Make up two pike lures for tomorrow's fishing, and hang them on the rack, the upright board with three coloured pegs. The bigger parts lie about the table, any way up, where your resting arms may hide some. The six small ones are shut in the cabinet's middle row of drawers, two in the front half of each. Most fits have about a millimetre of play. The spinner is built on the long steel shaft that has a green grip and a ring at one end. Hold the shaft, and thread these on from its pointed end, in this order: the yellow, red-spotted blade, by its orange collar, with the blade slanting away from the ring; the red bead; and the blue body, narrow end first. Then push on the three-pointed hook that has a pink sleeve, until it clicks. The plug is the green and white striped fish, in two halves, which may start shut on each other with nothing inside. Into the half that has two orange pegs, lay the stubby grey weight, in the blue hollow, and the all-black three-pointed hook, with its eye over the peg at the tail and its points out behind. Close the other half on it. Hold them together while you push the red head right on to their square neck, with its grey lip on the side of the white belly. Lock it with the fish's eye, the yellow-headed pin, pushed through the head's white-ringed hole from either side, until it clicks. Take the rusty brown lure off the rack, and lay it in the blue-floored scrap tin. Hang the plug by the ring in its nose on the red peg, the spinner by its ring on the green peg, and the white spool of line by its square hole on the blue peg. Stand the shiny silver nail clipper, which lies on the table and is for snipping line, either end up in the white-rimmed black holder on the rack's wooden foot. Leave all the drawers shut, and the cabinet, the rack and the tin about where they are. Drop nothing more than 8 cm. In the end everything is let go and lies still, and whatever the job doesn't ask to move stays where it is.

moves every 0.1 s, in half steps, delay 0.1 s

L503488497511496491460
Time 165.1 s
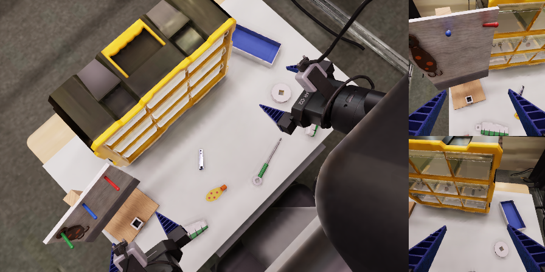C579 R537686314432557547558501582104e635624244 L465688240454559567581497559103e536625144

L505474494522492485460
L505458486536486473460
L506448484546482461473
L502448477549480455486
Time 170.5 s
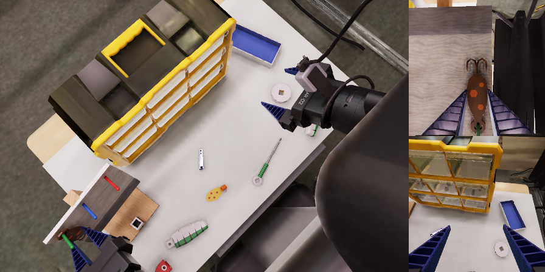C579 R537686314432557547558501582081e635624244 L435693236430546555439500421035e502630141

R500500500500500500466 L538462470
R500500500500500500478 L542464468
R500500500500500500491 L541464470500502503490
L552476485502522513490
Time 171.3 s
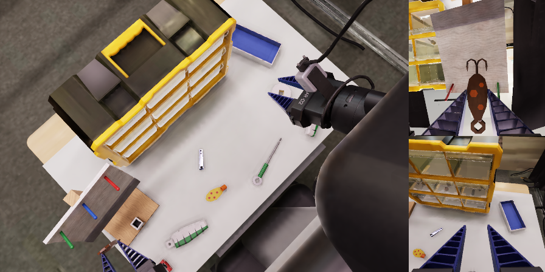C579 R537686314432557547558501582038e635624244 L458683232442532575419491441035e506618132

L621534554501550525490
R501504490488504508500 L617534559502548524490
R502508480477506517500e527482527 L616536563502546524490
R522512458461508524500e553452546 L613538566503546527490
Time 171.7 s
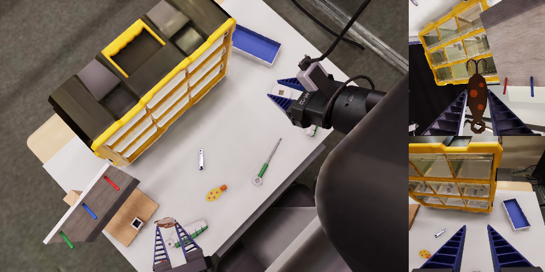C579 R537686312430556545559509580038e637622246 L484690244468522592407474474035e498626138

R537516436449508529500 L613538566503546530490
R552520423439508525500 L610540566503548530490
R557520414433506523500 L610542566501550531490
R557518414433506517500 L603542568502550537490
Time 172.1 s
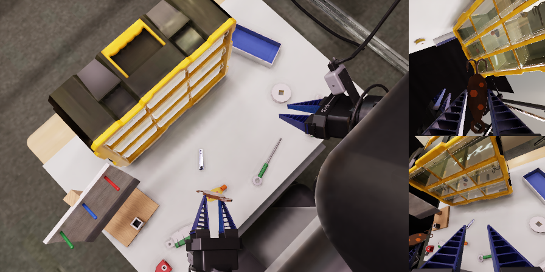C579 R544688299420554527557553563038e649608263 L508698258498516599412454506035e494637150

R554520417430506512500 L603540568502552540490
R542518425428508510500 L589538563502552540490
R535518432428508507500 L578534557502550540490
R521516441427510506500 L553526543503538532490
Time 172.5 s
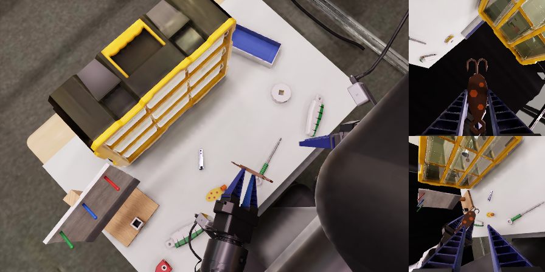C579 R553690282415553503553582520038e649597295 L528707271529520593436431535035e487645165

R513518450427510506500 L535516530502528524490
R496518463431512504500 L517512511501514514490
R483520474435512503500 L506500503
R465520482465506503500 L503500497
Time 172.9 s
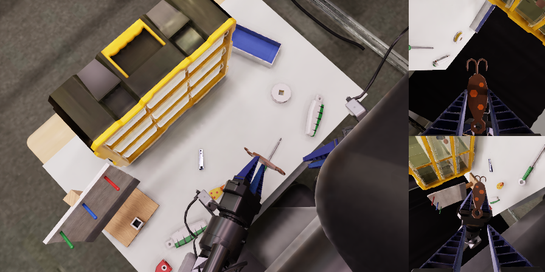C579 R554693272412546484548581468038e641603307 L534710277541524588454422543035e483647174

R458526486492500500500 L503500497
R471512493 L503500497
R492504500 L503500497
hold
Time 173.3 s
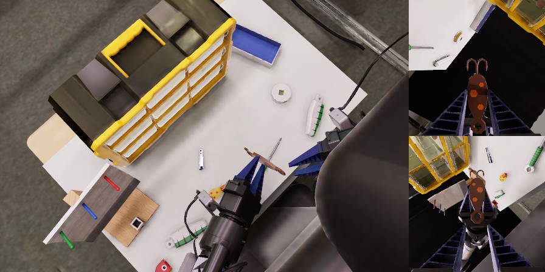C579 R548697270412543481547578459038e637611308 L534710277541524588454422543035e483647174

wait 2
R490508499
R484514496499502501500
R481512497
R490508496
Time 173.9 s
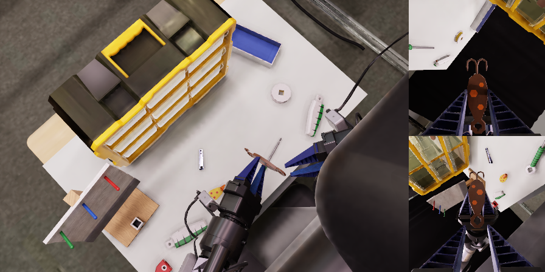C579 R545698269412543481547578458038e637613307 L534710277541524588454422543035e483647174

R491506498
R490506499
R490504499
R490504499
